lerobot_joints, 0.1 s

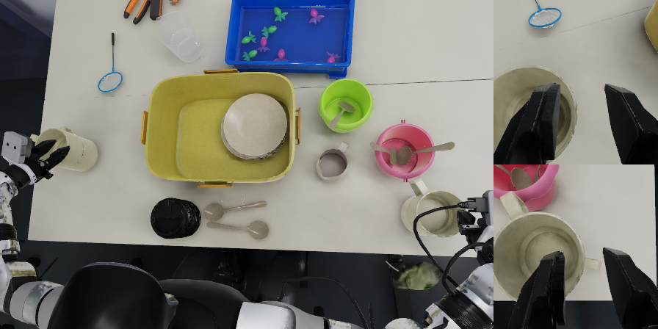R joints 17 -82 -34 38 34 34 63, 171 -479 169, 54 2 -84, 4 -100 0, 33. L joints -24 82 -14 33 -55 19 -51, 315 369 167, 70 -30 -65, -38 -93 2, 33. Camera 149 -200 874, 16 18 -97, 1 -98 -18
{"right_j1.pos": 16.7, "right_j2.pos": -81.9, "right_j3.pos": -34.5, "right_j4.pos": 38.1, "right_j5.pos": 33.5, "right_j6.pos": 34.0, "right_j7.pos": 62.8, "right_grip.pos": 40, "left_j1.pos": -23.8, "left_j2.pos": 82.1, "left_j3.pos": -14.3, "left_j4.pos": 33.1, "left_j5.pos": -54.7, "left_j6.pos": 19.3, "left_j7.pos": -50.8, "left_grip.pos": 39}

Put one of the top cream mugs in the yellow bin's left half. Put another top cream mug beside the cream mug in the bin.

{"right_j1.pos": 16.7, "right_j2.pos": -81.9, "right_j3.pos": -34.5, "right_j4.pos": 38.1, "right_j5.pos": 33.5, "right_j6.pos": 34.0, "right_j7.pos": 62.8, "right_grip.pos": 41, "left_j1.pos": -23.7, "left_j2.pos": 82.6, "left_j3.pos": -14.7, "left_j4.pos": 34.2, "left_j5.pos": -54.5, "left_j6.pos": 20.5, "left_j7.pos": -49.9, "left_grip.pos": 39}
